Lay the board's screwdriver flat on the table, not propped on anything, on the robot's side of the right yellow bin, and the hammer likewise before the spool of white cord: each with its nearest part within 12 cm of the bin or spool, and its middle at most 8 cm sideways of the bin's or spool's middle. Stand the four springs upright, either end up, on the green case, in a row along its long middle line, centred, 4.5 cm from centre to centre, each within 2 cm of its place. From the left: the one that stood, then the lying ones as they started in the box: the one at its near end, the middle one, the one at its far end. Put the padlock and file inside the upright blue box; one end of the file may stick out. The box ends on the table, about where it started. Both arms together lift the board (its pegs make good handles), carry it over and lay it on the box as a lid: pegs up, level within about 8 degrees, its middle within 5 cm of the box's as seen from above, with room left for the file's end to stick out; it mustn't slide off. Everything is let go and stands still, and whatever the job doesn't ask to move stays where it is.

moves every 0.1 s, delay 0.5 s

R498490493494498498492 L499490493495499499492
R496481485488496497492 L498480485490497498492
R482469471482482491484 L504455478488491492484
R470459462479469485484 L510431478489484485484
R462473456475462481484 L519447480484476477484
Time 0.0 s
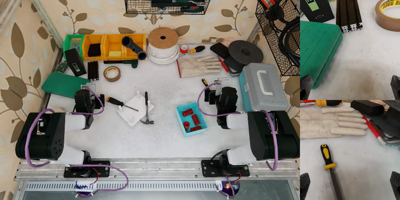C561 R579694375513542590598483494092 L415701373483553583598519508092

R460495451470460478484 L526477478477472471484
R460514449467459477484 L527508474470467470484
R462518448467459477484 L526518471468464471484
R464514450469458479488 L526507472471459476490
R465509452471457480493 L526496476475456480494
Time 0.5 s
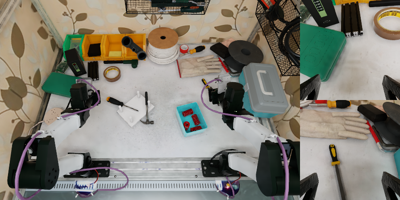C561 R576681369505550587596475509071 L417684370483558580598512513071

R466507453472456482500 L526492478477453486500
R467506452473456483500 L525492476477452491500
R468502451475456485500 L527494480478453496500
R468499451476455487500 L528493484481455499500
R469498453476456488500 L525508496487465499500
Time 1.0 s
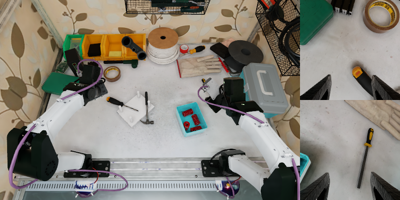C561 R562681354485576563572465560046 L432681366486584553589488543047

R470497454476456490500 L521522504492474497500
R473497459479461491500 L501532499493484499500
R476496463481465493500 L489534497493491501500
R482495471485474495500 L486522494495495502500
R486495479489481497500 L486514493496497503500
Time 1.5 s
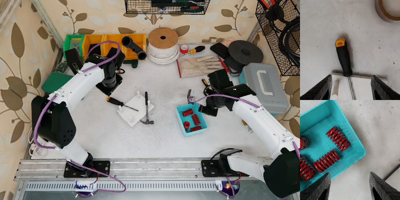C561 R549682341478594528524478594045 L448678367480595523558492581046

R492495486492489498500 L492506495497498502500
R496495489495494499500 L495503496498499502500
R499500493497498499500 L495502496497499502500
R501506496498501498500 L495502495497499502500
R501505496 L495502495497499502500
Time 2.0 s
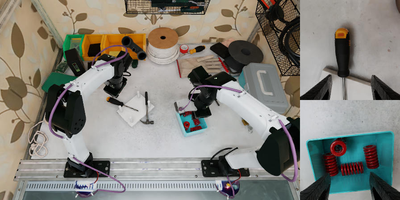C561 R539682332482598499481497598045 L450689367478597513545498590046

R502505495498500498500 L495502495497499502500
R502504495 L495502495497499502500
R502504495 L495502495497499502500
R502503495498500498500 L495502495497499502500
R502502495498500498500 L495502495497499502500
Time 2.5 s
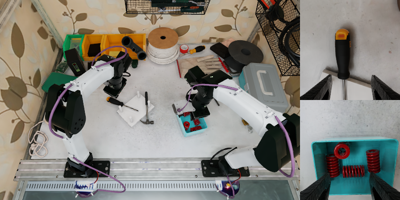C561 R538682331484599496476500597045 L450689367478597513544498590046

R502502495498500498500 L496502496
R502502495498500498500 L496501497
R502502495498500498500 L496500497
R502502495498500498500 L496499497
R502502495498500498500 L496499497
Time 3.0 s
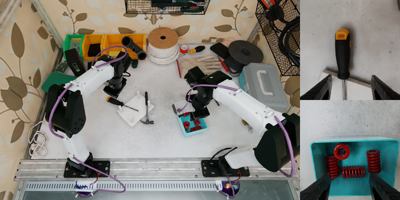C561 R538682331484599496476500597045 L450689367478597513544498590046

R502502495498500498500 L496499497
R502502495 L496499497
R502501497 L497499498
R501501498 L497499498
R501500498 L498499499
R501500498
R501500498
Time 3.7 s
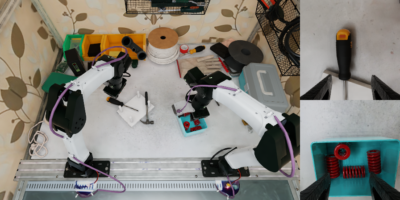C561 R538683331485599496476500597045 L449690367477597512544499590046

R501500498
R501500498
R501500498
R501500498
hold
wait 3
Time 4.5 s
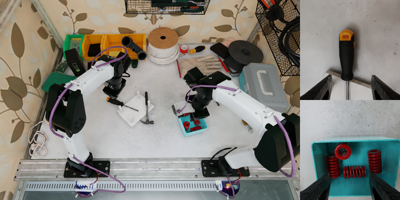C561 R538683331485599496476500597045 L449690366477597510544501590046

hold
R494506500503501501500 L499503504505500498500
R490512499507501501500 L498508507509499497500
R489527497505500500500 L494528505506499498500
R489535500505500500500 L491543503503500499500
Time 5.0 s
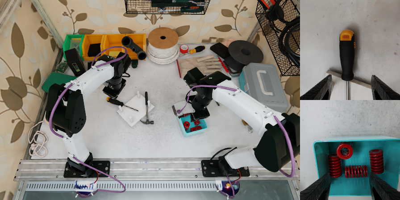C561 R538683330486599495476501597045 L449690366477597510544501590046

R492533506505500501500 L492540504503500499500
R493531510505501502500 L493537505
R495528509504500502500 L495531505502502500500
R496525508503500502500 L496526503501502500500
R499519504 L497517502
R498510504502500501500 L497511499499502500500
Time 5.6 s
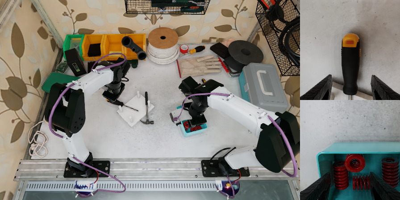C561 R537692325489599493475504597045 L446699365476597510541501591046

R497502506503500502500 L498506498
R497500506503500502500 L499505498
R498500505503500502500 L500505498499503500500
R498500505503500502500 L500504498500503500500
R498500504 L500504498
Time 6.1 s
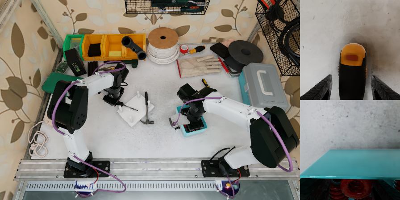C561 R537702325490599492475505597044 L443708365476597510540501592046

R498500504 L500504498
R498500504 L500504497
R498499504 L500504497
R498499505 L500504497
R498499504 L500504497
R499499504 L500504496
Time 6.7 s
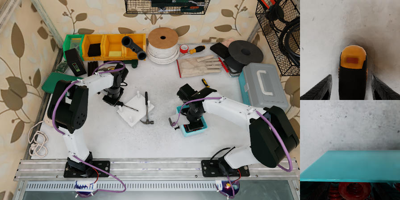C561 R537702325490599493475504597044 L443708366476597510540501592046

R499499504 L500504497
R499499503 L500503497
R499498503 L500502498
R499498503 L500502498
R499498503 L500502498
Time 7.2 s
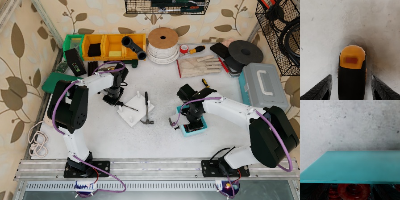C561 R536702325490599493475504597044 L443708366476597510540500592046

R499498503 L500501498
R499498503 L500501498
R499498503
R499498503
R500498502
R500498502
hold
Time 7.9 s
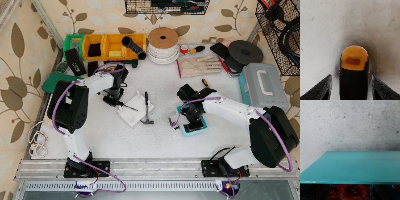C561 R536702326490599494475503597044 L443709365476597510541501591046

L501498501
L501498501
R500499501500500500492 L501498501500500500492
R500499501500500500492 L501498501500500500492
R500499501500500500484 L501498501500500500484
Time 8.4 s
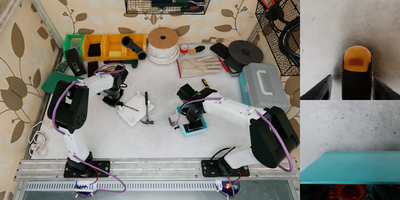C561 R536702326489599495475502597044 L443710365476597509542502591046

R500499501500500500484 L501498501501500500484
R500499500500500500484 L501498501501500500484
R500499500500500500484 L501498501501500500484
R500499500500500500492 L501498501500500500492
R500499500500500500492 L501498501500500500492
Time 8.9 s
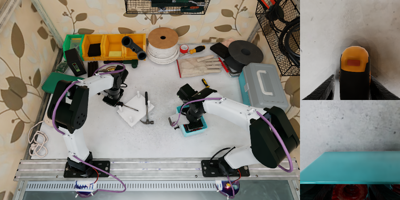C561 R536702326489599495475502597035 L443710365476597510542501591037

R504479498499500499492 L500477498500500500492
R508458495498500498490 L499456495499500500490
R506435497498501500490 L498437493
R503421499499502502490 L499424494
R490422503502511514490 L499427496
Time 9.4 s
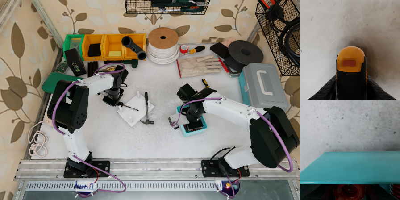C561 R536702326489599495475502597029 L443710365476597510542501591032

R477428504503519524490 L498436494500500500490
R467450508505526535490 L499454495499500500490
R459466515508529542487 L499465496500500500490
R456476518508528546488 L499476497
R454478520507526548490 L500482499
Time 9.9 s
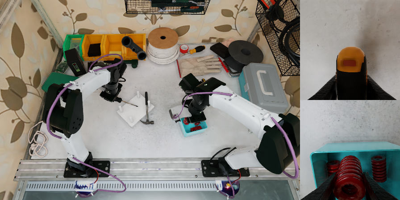C561 R535684329486599500476497597029 L443695365476597511542500591032

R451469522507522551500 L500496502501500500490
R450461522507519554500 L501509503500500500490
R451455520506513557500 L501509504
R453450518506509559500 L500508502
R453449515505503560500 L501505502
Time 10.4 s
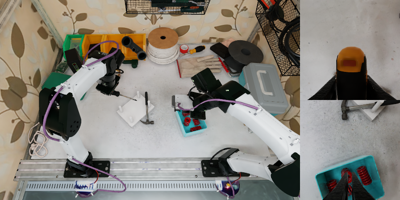C561 R527670330454587518508484598003 L443683365476597511542500591032

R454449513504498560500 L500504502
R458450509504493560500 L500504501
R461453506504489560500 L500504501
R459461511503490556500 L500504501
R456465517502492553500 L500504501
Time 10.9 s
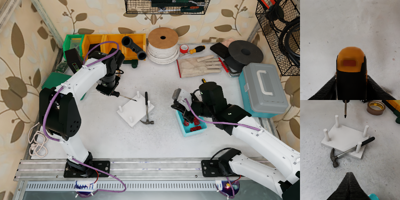C561 R515667336423551537540494591000 L443683365476597511542500591032

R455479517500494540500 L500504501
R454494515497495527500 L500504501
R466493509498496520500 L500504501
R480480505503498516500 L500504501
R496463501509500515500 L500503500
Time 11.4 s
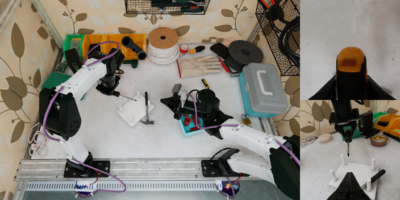C561 R504663341409514538540514590000 L443683365476597511542500591032

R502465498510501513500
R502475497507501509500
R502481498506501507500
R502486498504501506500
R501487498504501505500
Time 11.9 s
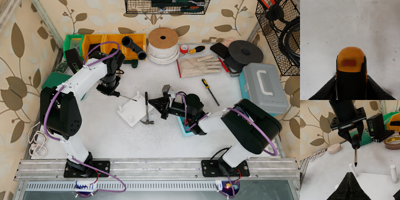C561 R492670345405502532531531590000 L443684365476597510542501591031

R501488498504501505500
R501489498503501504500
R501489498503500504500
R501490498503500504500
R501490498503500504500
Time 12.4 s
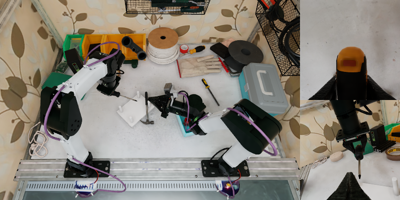C561 R492666344406494533530528591000 L443685365476597510542501591031

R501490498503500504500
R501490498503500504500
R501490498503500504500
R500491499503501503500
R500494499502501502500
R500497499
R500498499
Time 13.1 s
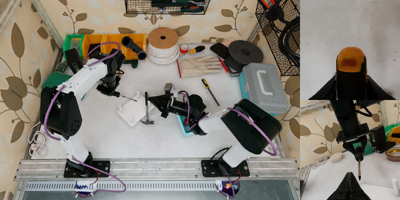C561 R492665344406494533530528591000 L443685365476597510542501591031

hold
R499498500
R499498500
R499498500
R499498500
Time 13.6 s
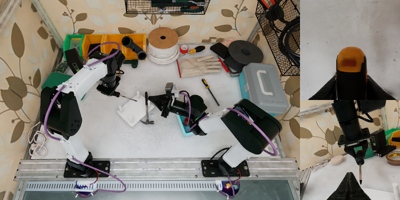C561 R492663344406491533529527592000 L443685365476597510542501591031

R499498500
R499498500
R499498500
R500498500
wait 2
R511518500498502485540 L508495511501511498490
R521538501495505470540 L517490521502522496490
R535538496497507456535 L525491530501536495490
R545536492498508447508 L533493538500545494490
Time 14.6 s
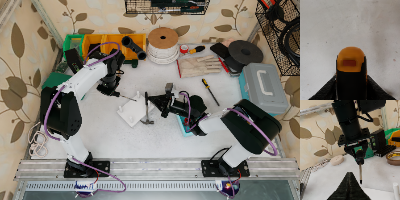C561 R492663344406491533530527592000 L443685365476597510542501591031

R551536487498505442505 L535499541499551495490
R556533483499503438500 L536503540499553496490
R561531480498498435500 L535502539500554496490
R567529475498493432500 L536500540502554496490
R568531472495487429500 L536498541505554496490
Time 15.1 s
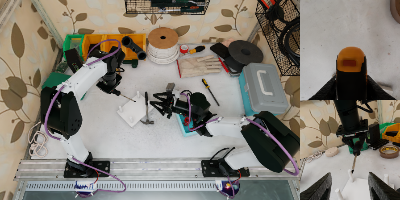C561 R497663342407505537537519591044 L445683369479597514558500582031

R569535470491482428500 L536498541506554496490
R569534468488476430500 L536499541508554497490
R568533468484473432500 L536498542509553497490
R565531468481470438500 L537500544511552498490
R562526468479469444500 L539501546512550498490
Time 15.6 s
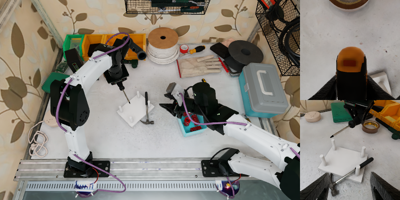C561 R508664341421544543545494589046 L455684381492598519593500536031

R553522472479468452500 L546518550512541497490
R545517477480468457500 L554534553510532496490
R533531484484474466500 L549545546508518495490
R523544488487479474500 L542548538505509495490
R516546488489487484500 L528542517502504495490
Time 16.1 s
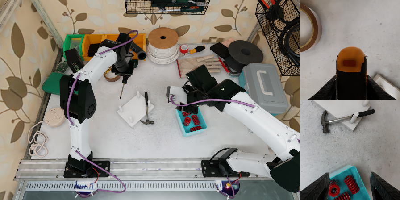C561 R524667338460588527513477596046 L464686393505597525598500478031

R510542487490493490500 L518532508501502496490
R506527490492497495500 L513515505502501495490
R505515491493498496500 L511508503501502496490
R504509491493499497500 L506502506502502495490
R505508490493501496500 L502500509502502495490
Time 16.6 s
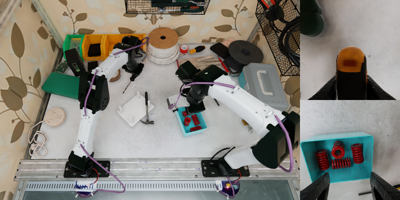C561 R535676335495600507478492597046 L474704407510596525588503453031

R505508489492501496500 L503500508502502495490
R506508489492501496500 L505499507502502495490
R506508489492500496500 L506499507502502495490
R506508489492500496500 L507499506502502495490
R506508489492500496500 L508499506502502495490
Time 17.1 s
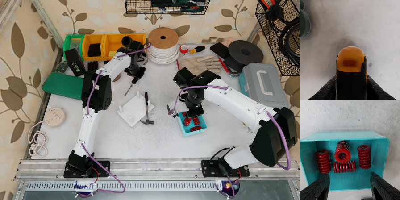C561 R535683335498600505475495597046 L475710407510596524588503452031

R506508489492500496500 L508499505502502495490
R506508489492500496500 L508499505501502495490
R506507489493500496500 L508499505501502495490
R505505491494500497500 L508498505501502495490
R505502492496500498500 L508498505502502495490
R504501494497500499500 L508499505501502495490
R503501494497500499500 L508498506501502495490
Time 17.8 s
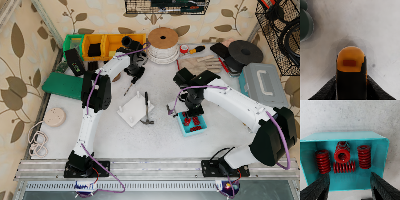C561 R535683335498600504475495597046 L474710407510596525588503452031

R503501494497500499500 L508498506502502495490
R503501494497500499500 L508498506502502495490
R503501494497500499500 L508498506502501495490
R503501494497500499500 L508498506502501495490
R503501495 L507498506502501495490
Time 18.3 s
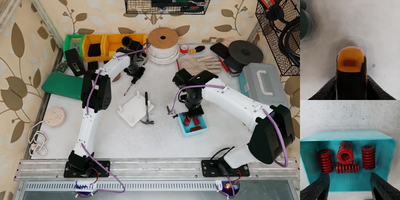C561 R536684334500600501475499597046 L474710407510596525588503452031

R502501496 L508498506502501495490
R501500498 L508498505501501495490
L507498505501501495490
L508498505501501495490
L508498506501501495490
L508498506502501495490
R500510504501501502500 L508498505501501495517
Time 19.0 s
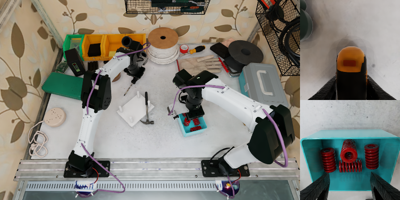C561 R537685333502600500475501597046 L474710407510596525588503452031

R501520509503501503500 L508498506501501495517
R500529509503501503500 L508498506502501495514
R498530512504500503500 L507498506502501495500
R494528513505500504500 L503477495500501496500
R493527512504499503500 L498456484497501497500
R495524509504499503500 L498425481500500494500
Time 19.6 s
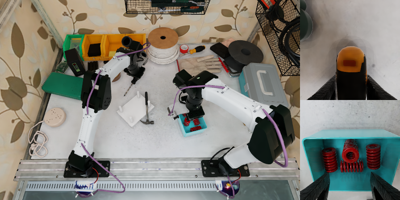C561 R537685332502600499475502597046 L474710407510596525588503452033

R496521508503499503500 L501394484505499489500
R497513507503499502500 L508387485512489475500
R497507507502500502500 L513395481515480463500
R494502506503500502500 L512425465511474456500
R493501503503500502500 L513447463508472453500
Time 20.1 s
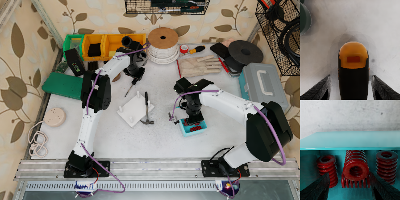C561 R539696331503600497476504597046 L474710406510597523587503452047

R493500503502500502500 L516461464505474451500
R495500503 L517463465503475450500
R495499504502500502500 L517458462502478448500
R495499504502500502500 L517453459501480447500
R495499504502500502500 L516451455499484447500
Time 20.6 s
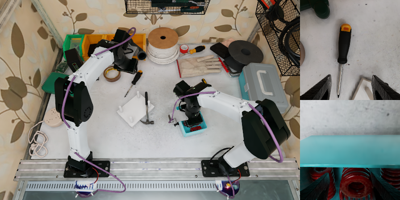C561 R539702331503600496475504597046 L471679394524592531593488464047

R495499504502500502500 L515451451496487446500
R495499504502500502500 L514453447492491447500
R495499504 L512455442489495447500
R495499503 L510454442489498449500
R496499502 L507454442490500451500
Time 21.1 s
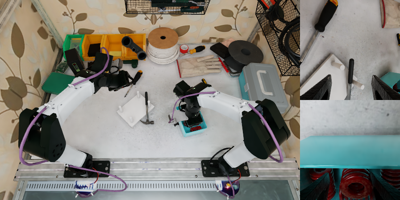C561 R539702331503600496475504597046 L470673370554572544581441499047

R497499502 L515461460494499459500
R498499501 L522467476498498466500
R498499502 L529478497499500479500
R498499501 L531486510500501489500
R498499501 L521487513501501494500
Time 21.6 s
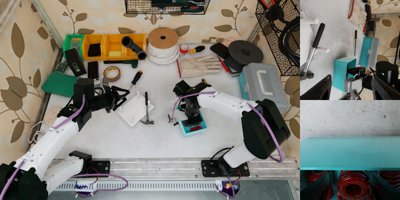C561 R539702331502600497475503597046 L470664347577541549536409520047

R498499501 L513486509503501496500
R498499501 L507485500505504496500
R498499501 L506485494507508496500
R498499501 L506487494506508496500
L507488494506508497500
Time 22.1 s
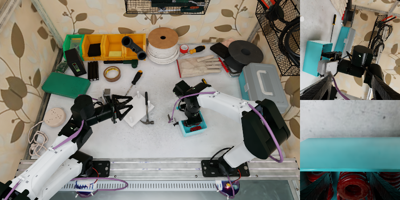C561 R538702331502600497475503597046 L477660339584522549509404528047

L506489495506506497500
L505489496506506497500
L505490497506505497500
L505490497506505497500
L505490497506505498500
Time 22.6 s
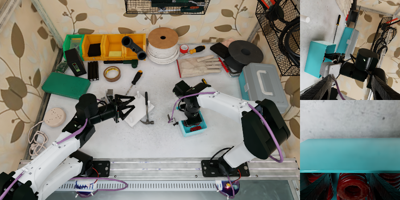C561 R538702331502600498475503597046 L478662339585524548509405531047

L505490497505505498500
L505490497505505498500
L505490497505505498500
L505490497505505498500
L505490497505505498500
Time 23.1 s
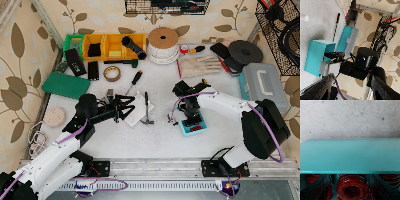C561 R538702332502600498476503597046 L478662339585523547509405531047

L505489497505505498500
R500500501501500500492 L505490497505505498500
R500500501501500500492 L504490498505504498500
R500500501501500500484 L504490499505504498500
R500500501500500500484 L504490499505503498500
R501500500500500500484 L504490499505503498500
R501500500500500500484 L503490500504503498500
R501500500500500500492 L503491499504503498500
R501500500500500500492 L503491499504503498500
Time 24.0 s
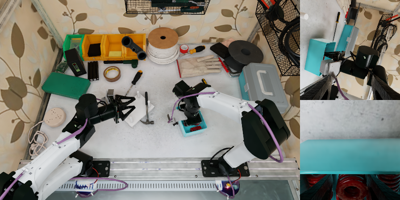C561 R538702332502600498475502597038 L479662339586523546509405530047

R505479497499500499492 L503491500504503498500
R510458494497500498490 L503491500504503498500
R508435496498501500490 L503491500504503498500
R506421496499502502490 L503491500504503498500
R493422497501510514490 L504491500504503498500
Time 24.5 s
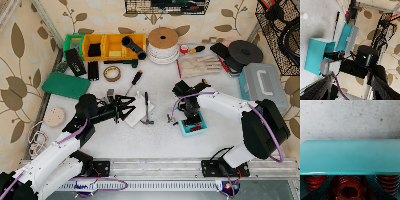C561 R538702332501600498475502597029 L479662339586523545509405530047

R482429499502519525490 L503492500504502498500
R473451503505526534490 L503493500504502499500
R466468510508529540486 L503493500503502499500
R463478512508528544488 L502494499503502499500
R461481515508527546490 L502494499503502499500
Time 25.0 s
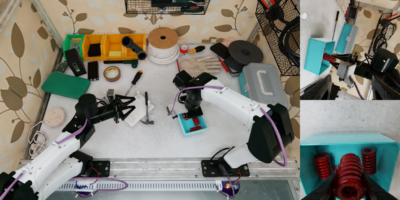C561 R535685335497600502476497597029 L479662338586522545509405529047

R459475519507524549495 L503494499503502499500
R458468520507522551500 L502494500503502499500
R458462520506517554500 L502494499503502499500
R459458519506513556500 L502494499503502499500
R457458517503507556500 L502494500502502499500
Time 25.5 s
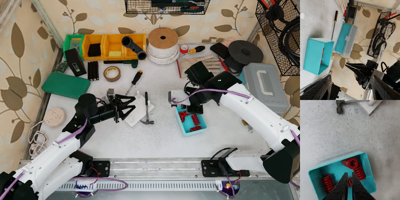C561 R527670335462591516507486599003 L479661339587521545509405528047

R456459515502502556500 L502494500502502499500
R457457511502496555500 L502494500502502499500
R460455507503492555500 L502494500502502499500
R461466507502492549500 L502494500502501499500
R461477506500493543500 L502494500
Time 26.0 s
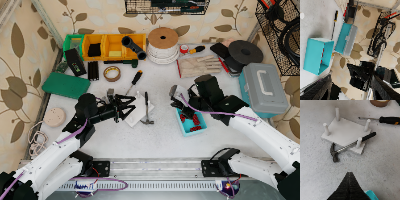C561 R515666337427560532537495593000 L479661339587521545509404528047

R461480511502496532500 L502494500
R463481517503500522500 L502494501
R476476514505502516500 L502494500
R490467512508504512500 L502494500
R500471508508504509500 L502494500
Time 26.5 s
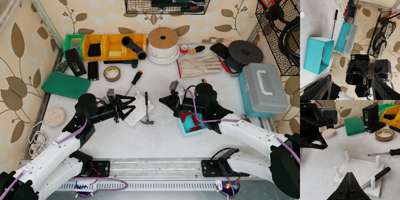C561 R502663341407521531535519592000 L479661338587521544509405528047

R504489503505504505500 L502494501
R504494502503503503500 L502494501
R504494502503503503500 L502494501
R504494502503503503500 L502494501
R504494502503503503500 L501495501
